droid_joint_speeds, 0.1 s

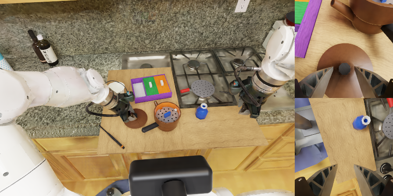R joints 95 -68 -97 -111 73 14 62, 344 -308 211, 17 1 -99, 95 -25 16, 31. L joints -48 -66 75 -98 -98 4 -37, 457 92 48, 13 -48 -87, -96 -26 0, 39. Camera -21 27 722, 65 -1 -76, -4 -100 -3

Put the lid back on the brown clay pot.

[0.00, 0.00, 0.00, 0.00, 0.00, 0.00, 0.00, 0.64, 0.08, -0.03, -0.02, 0.02, -0.01, -0.02, 0.05, 0.55]
